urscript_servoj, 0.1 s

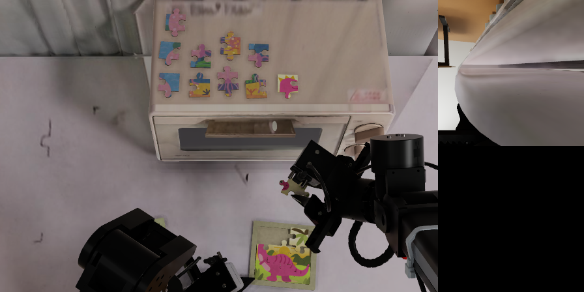R joints 2 95 48 -10 -35 -43, 361 -132 148, 40 58 -71, -82 57 0, 27. L joints -39 149 31 94 25 14, 262 -49 12, 40 -84 -37, 90 43 1, 0. Camera 7 3 1112, 41 -1 -91, -3 -100 0
servoj([0.0266, 1.6648, 0.8312, -0.1670, -0.6166, -0.7509]) # right
rq_move(173) # right
servoj([-0.6790, 2.6079, 0.5429, 1.6482, 0.4418, 0.2468]) # left
rq_move(255) # left

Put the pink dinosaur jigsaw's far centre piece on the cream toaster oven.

servoj([0.0625, 1.5542, 0.8597, -0.1926, -0.4720, -0.5060]) # right
rq_move(255) # right
servoj([-0.6777, 2.6121, 0.5414, 1.6302, 0.4326, 0.2460]) # left
